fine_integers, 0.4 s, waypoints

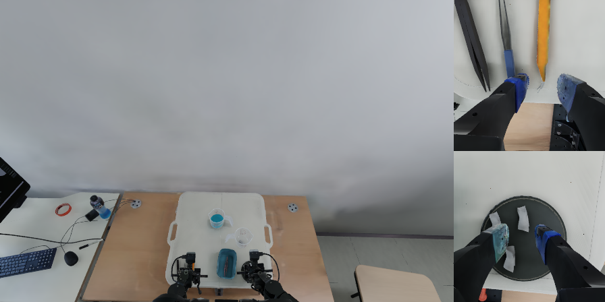R 272 -145 42, 54 4 -84, 9 -100 1, 24. L 231 153 36, 34 1 -94, 0 -100 -1, 28. Camera -88 14 1238, 70 -1 -72, 1 -100 3
27158,-14499,4199,-29936,-1341,-8754,2430,23127,15335,3607,-30805,30,-5475,2762

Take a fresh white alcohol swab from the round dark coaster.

26557,-14475,1510,-29874,-1937,-8495,2440,23696,15484,2127,-30846,-77,-5395,2842
